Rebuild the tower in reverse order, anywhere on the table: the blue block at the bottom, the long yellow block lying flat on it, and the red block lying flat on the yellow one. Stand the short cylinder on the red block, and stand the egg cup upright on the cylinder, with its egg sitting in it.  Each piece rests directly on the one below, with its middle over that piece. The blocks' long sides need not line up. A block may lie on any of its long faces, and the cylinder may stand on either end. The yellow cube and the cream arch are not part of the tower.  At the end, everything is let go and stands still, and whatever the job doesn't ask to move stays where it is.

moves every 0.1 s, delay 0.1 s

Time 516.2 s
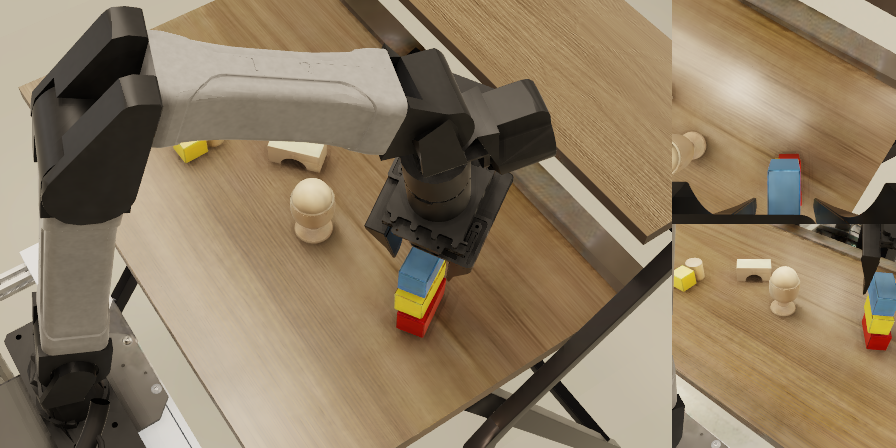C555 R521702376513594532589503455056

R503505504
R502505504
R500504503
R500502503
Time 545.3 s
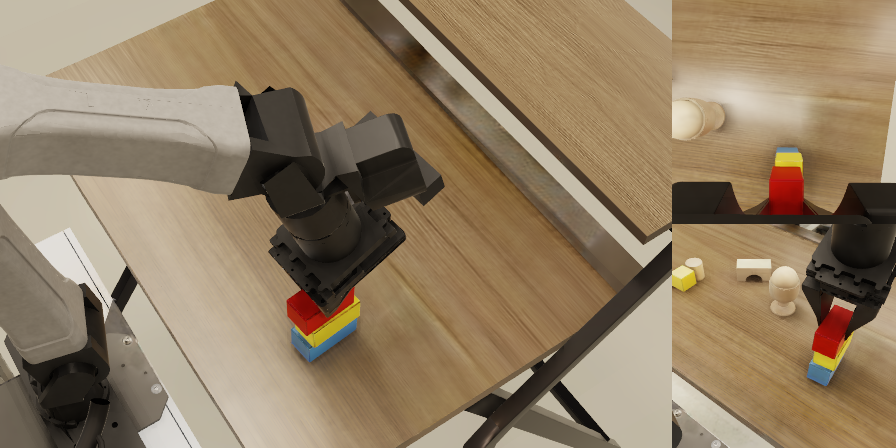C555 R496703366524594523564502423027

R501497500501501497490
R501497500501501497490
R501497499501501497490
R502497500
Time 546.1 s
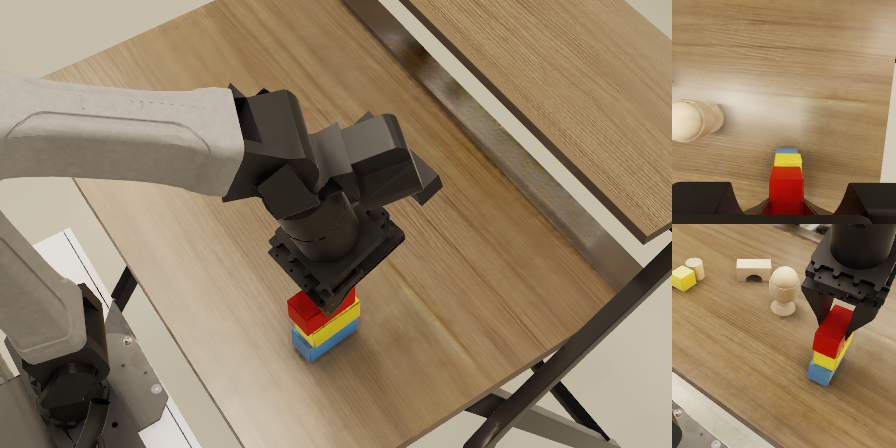C555 R497703366526594523563501423027

hold
hold
hold
R500499500500500500528
R500499500500500500528
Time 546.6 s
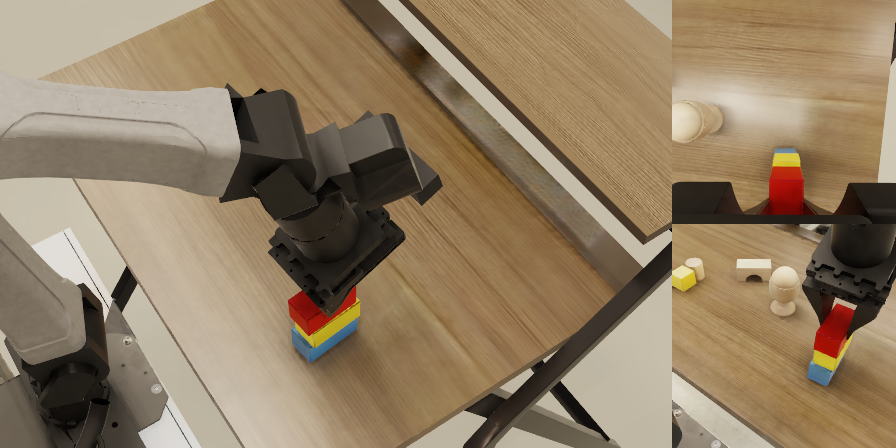C555 R497702366527594523563501422028

R500499500500500500527
R500499500500500500507
R500488500
R500477500
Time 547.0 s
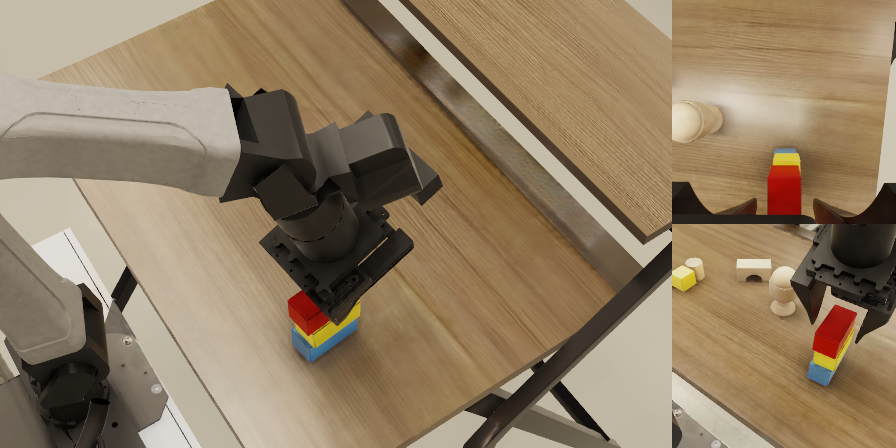C555 R497702365527594523563501422055

R497457507
R493442513
R479458531
R464482548499500504500
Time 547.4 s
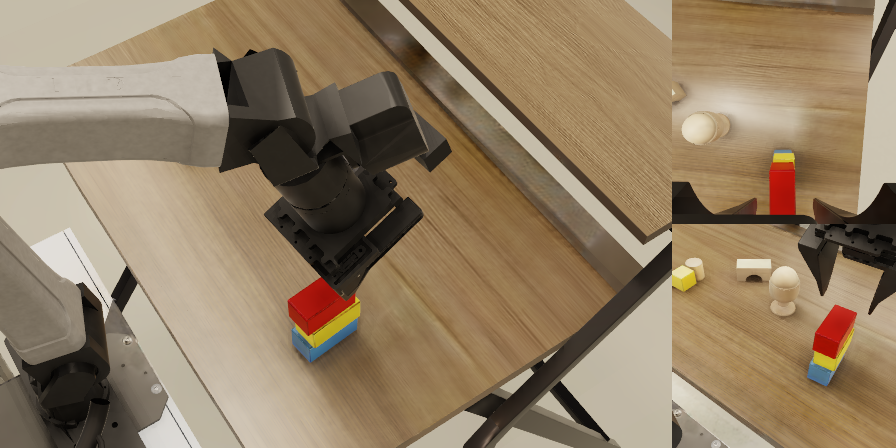C555 R499687369533591524563498422055

R452508556498501507500
R454520556497504508500
R458525553497507506500
R465524555498509503500
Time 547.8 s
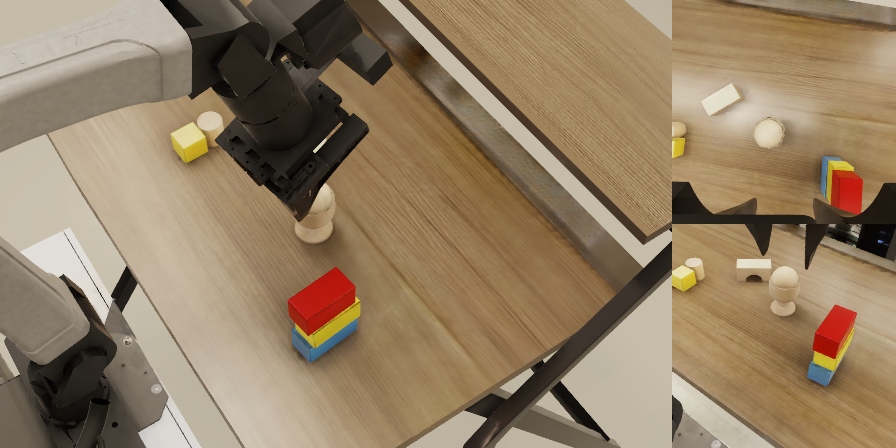C555 R483689389526593525568501427055

R471526559499509501500
R473529561499509501500
R472529562499509501500
R472527564499508500500
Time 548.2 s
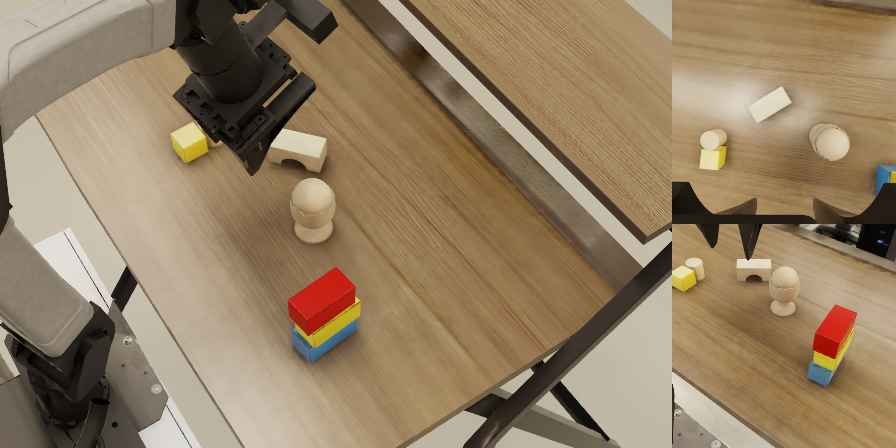C555 R472697407525594523567500426055

R475525564501507499500
R478522566503507498500
R486522552504506498500
R491522538503505498500
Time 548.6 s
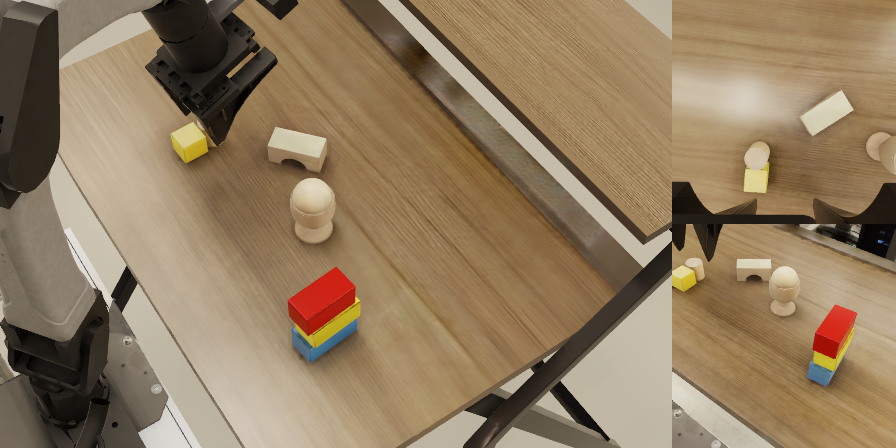C555 R463705424525595520565499424055

R497515522502504498500
R500509515502503498500
R499506511
R499506508
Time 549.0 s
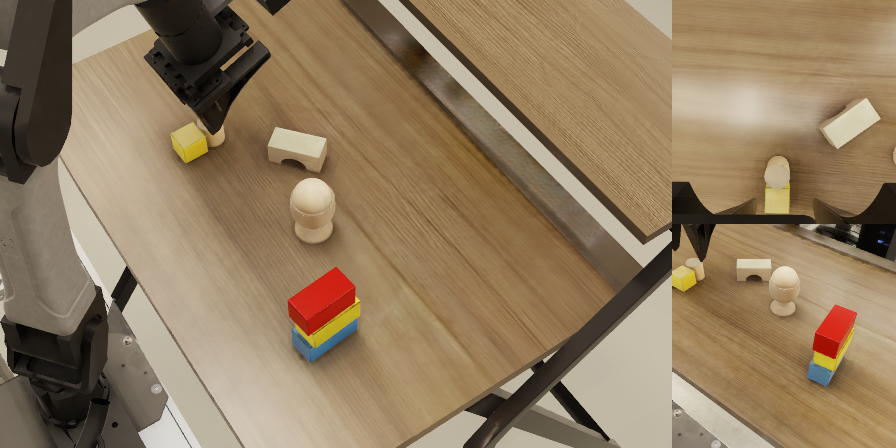C555 R463707428527594521562500421055

R498506506
R497506506
R497506505
R499504503
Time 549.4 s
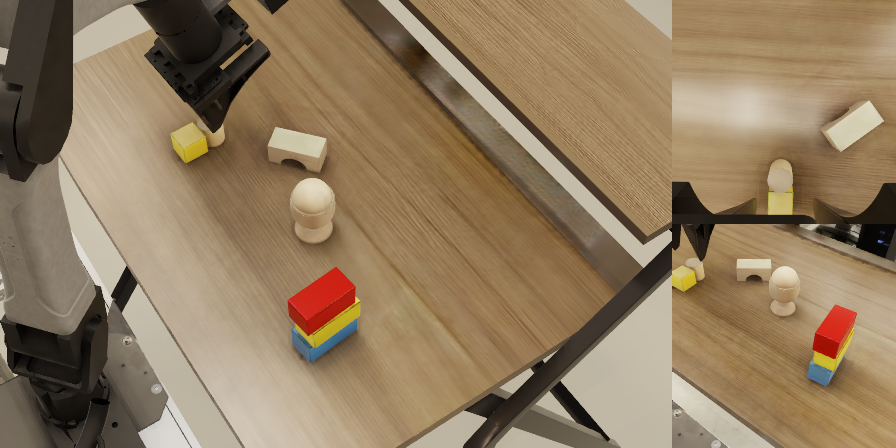C555 R462709429528594521562500421055

R500500503
R501498503
R501498502
R501499502
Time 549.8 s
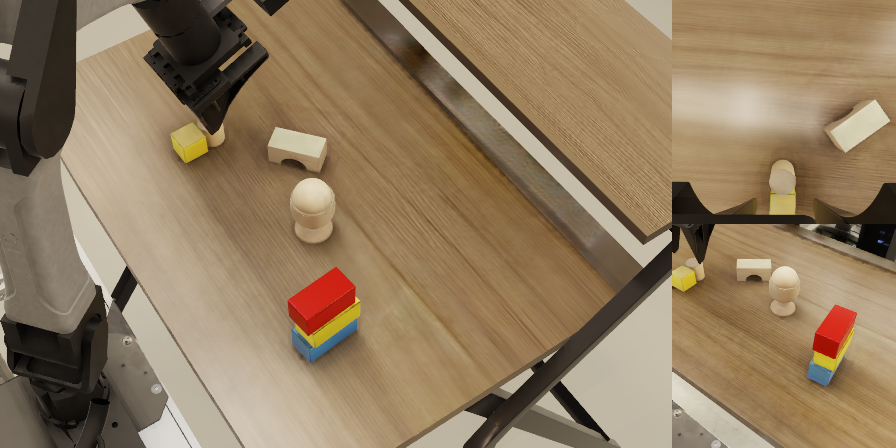C555 R462709429528594521562500421055

hold
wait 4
R504506503499501501500
R509512507499503501500
R509518507500503500500
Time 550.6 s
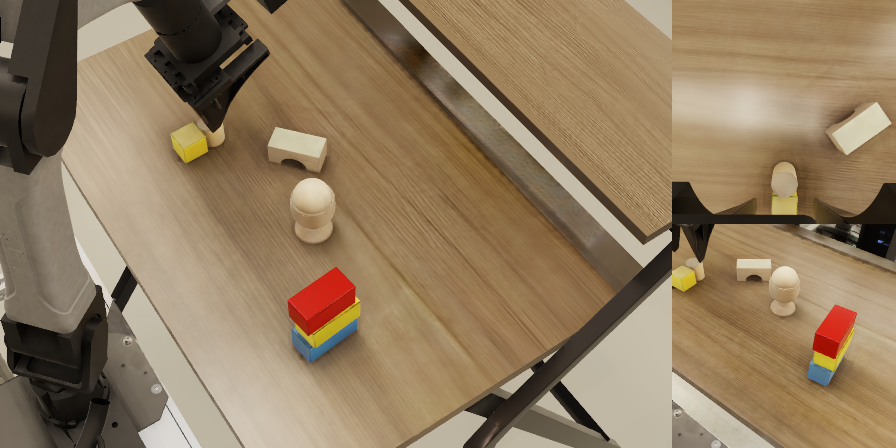C555 R462709431528594521562500421055

R506520504
R505519501
R503522496
R502520492498502501500
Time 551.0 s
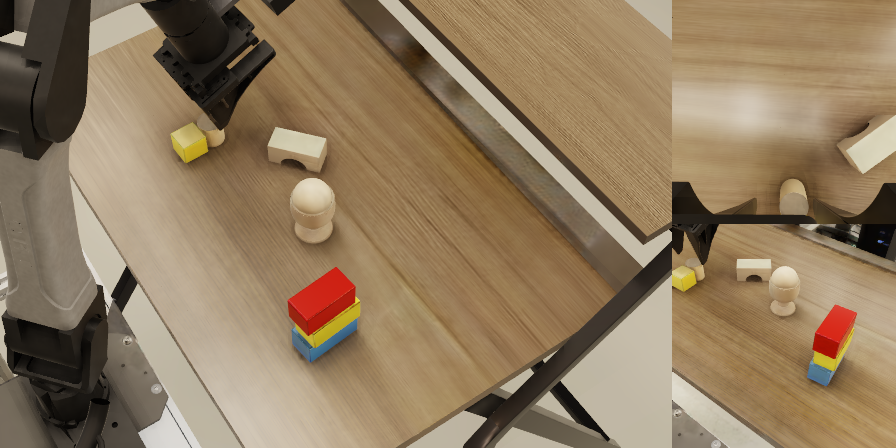C555 R464713434528593523561501421055

R501516490497502501500
R501510491498502501500
R501508490498502501500
R501509489497502501500
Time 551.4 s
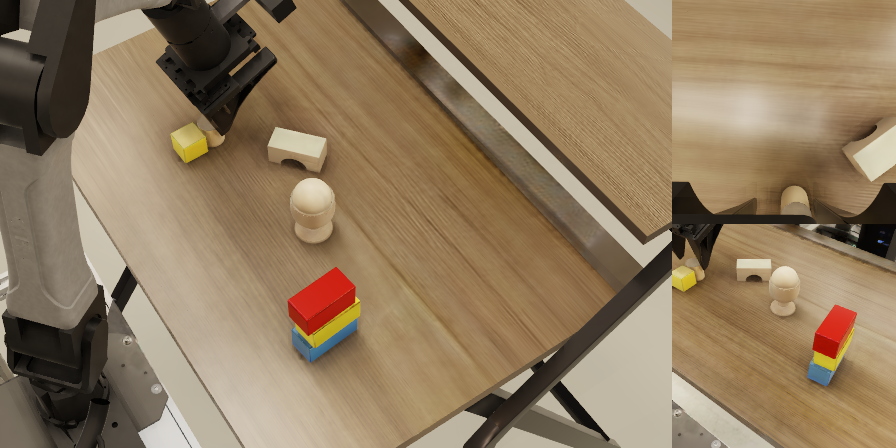C555 R464716435529593524561501421055

R500509488497502501500
R500507490497501501500
R500504493
R500500498
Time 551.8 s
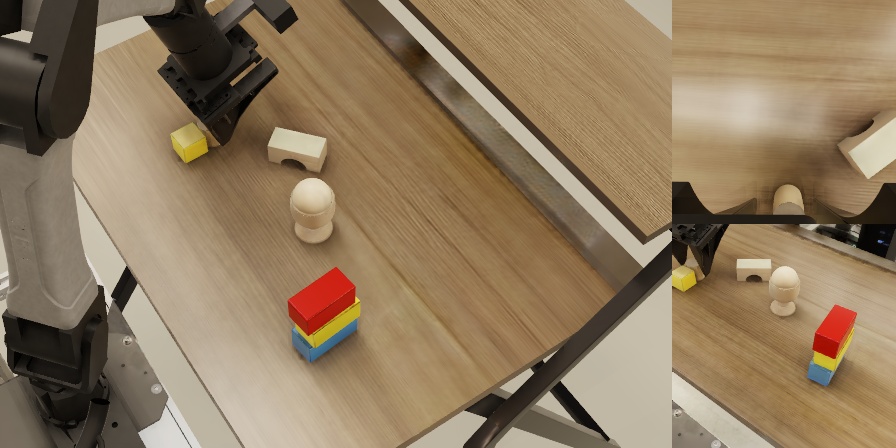C555 R464718433528594521560500420055

hold
hold
hold
R499500499500500500460
R500500499500500500460
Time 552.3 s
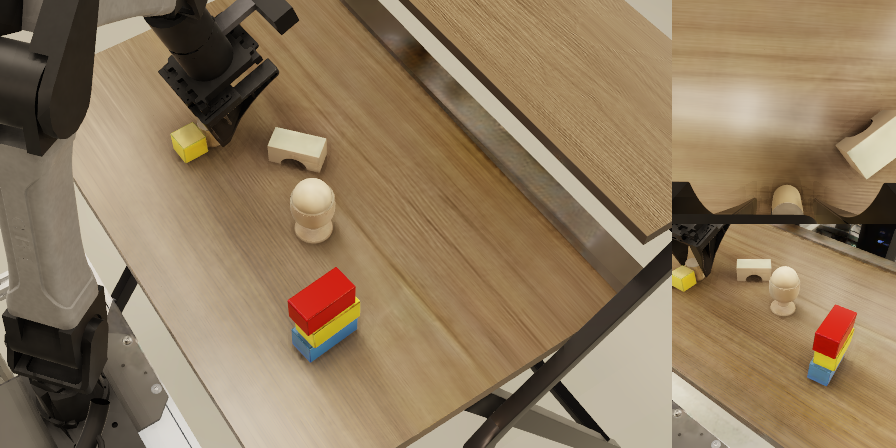C555 R464718432528594521560500420041

R500500499500500500460
R500499500500500500476
R500499500500500500476
R500499500500500500476
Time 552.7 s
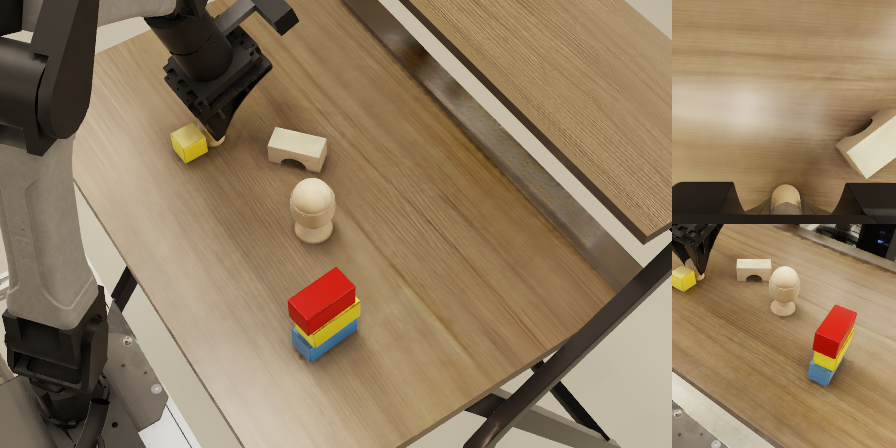C555 R464718432528594521560500420026

R500492500
R500485500
R500466499
R500448499
R508432489
R515425475503499499490
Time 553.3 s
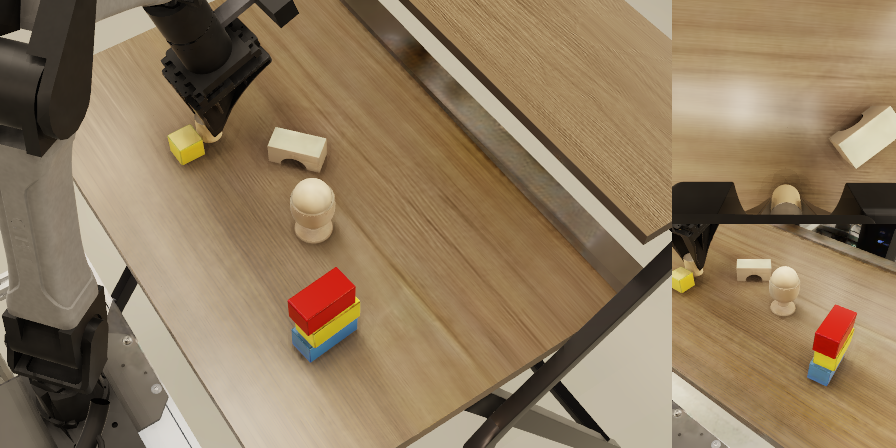C555 R464713431527594518559498420026

R524441450
R527459434499496501490
R526476427498493502490
R522487424497491503490
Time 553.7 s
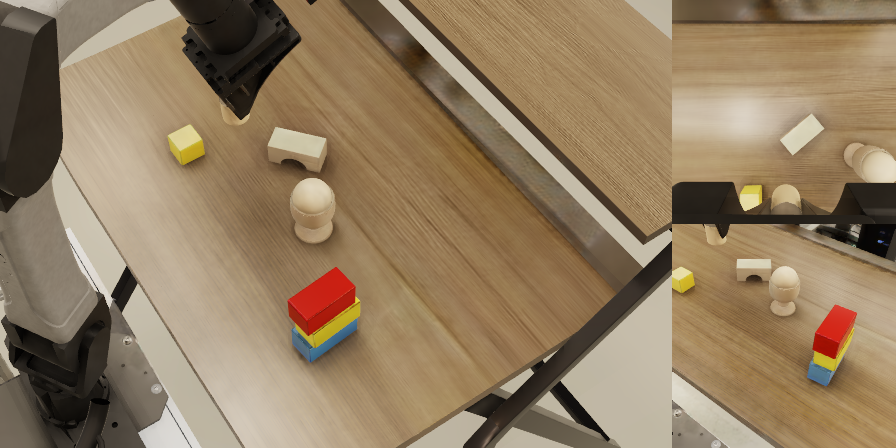C555 R475695418532592521554500416026

R521489428498489503490
R521488433499488503490
R522486435500488502490
R522487436501487502490
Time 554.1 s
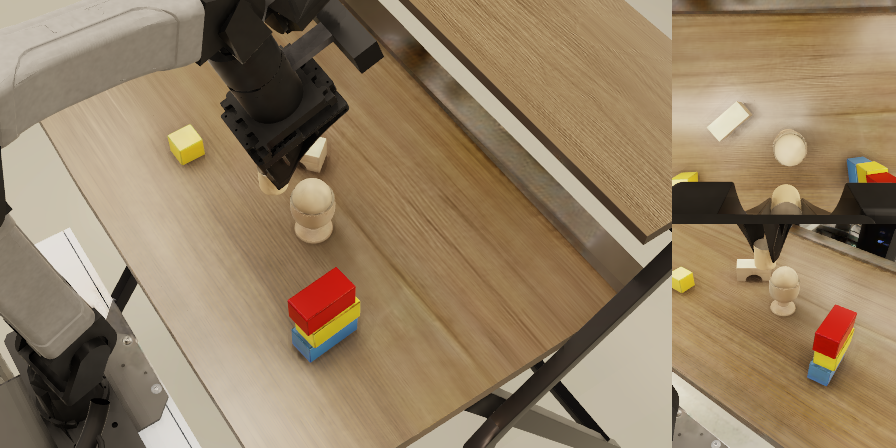C555 R486692393531593518553498415026

R521489437501486502490
R520489439501485502490
R513497456502485502490
R510501472503485501490
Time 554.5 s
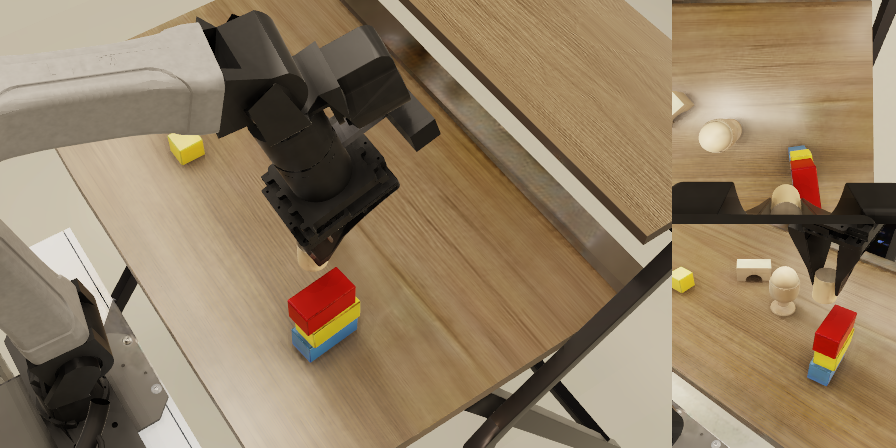C555 R496691367529594516553498415026

R505506491503486500490
R502512502503488500490
R500513506503491500490
R503510506503494499490
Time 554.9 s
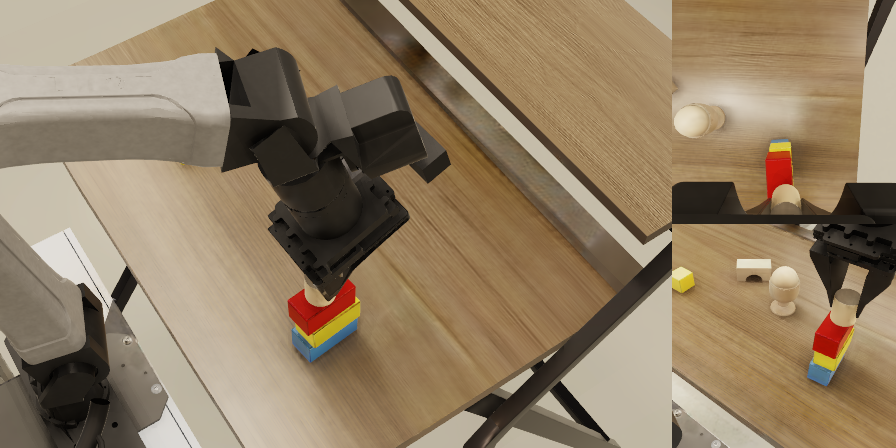C555 R496694364526595518560499420026

R506504507504495498490
R507501507504496498490
R506500506503496498490
R505500506503496499490
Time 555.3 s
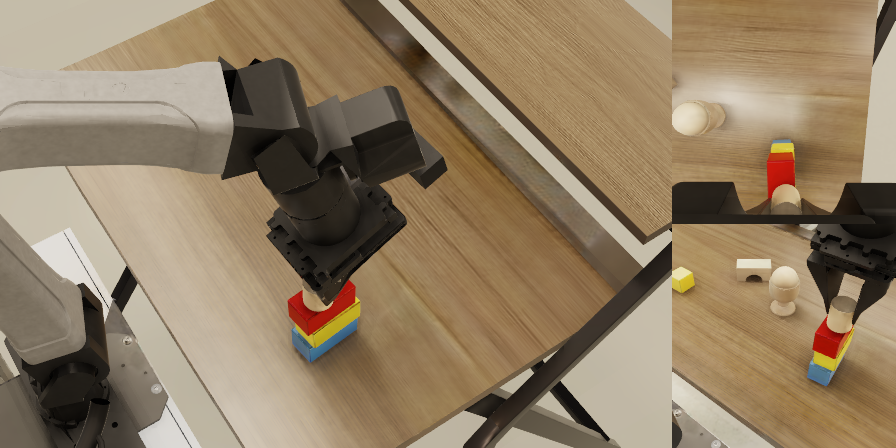C555 R496695364526595519561499421026

R504501505503497499490
R504501505503497499490
R504500505502497499490
R502500503
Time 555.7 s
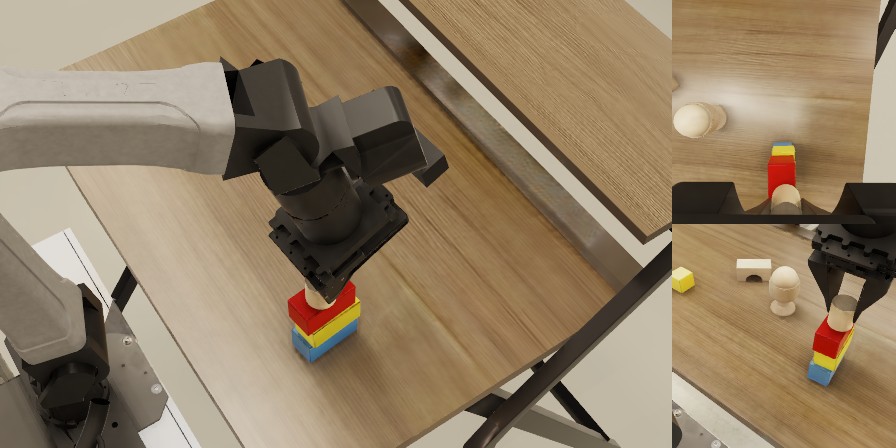C555 R497695365526594521562500421026

R501500502
hold
hold
hold
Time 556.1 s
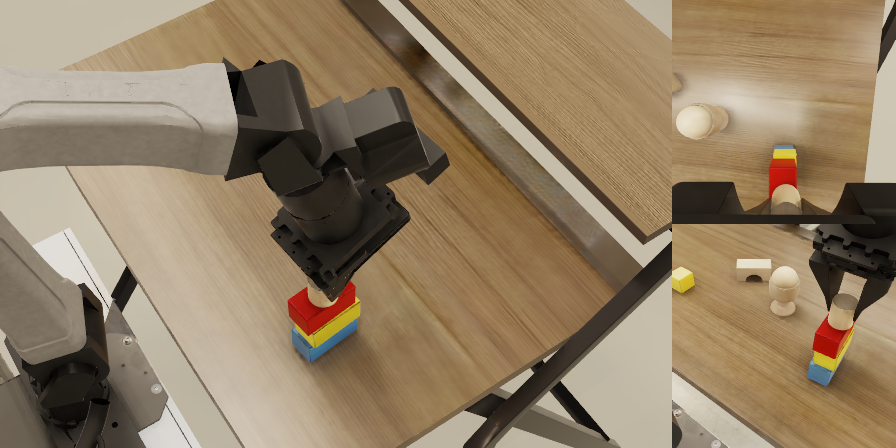C555 R497695365526594522563501423026

hold
R500499500500500500540
R500499500500500500540
R500499500500500500540
R500499500500500500526
R500499500500500500506
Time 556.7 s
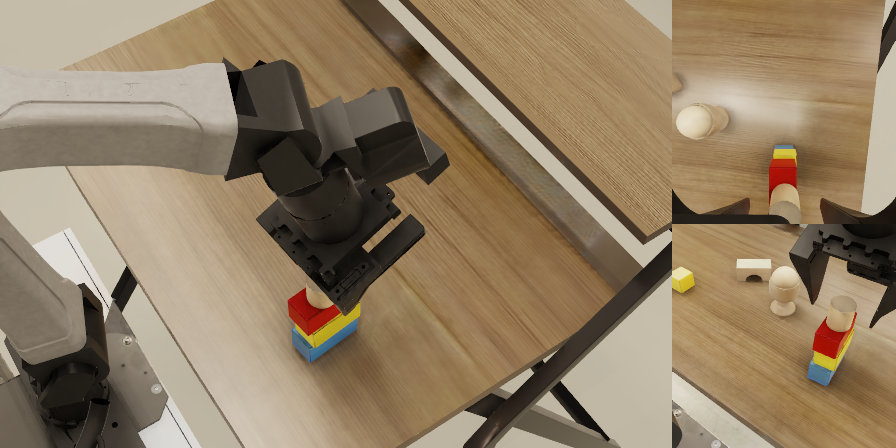C555 R497695365526594522563501423070

hold
hold
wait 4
R500485500
R500472500
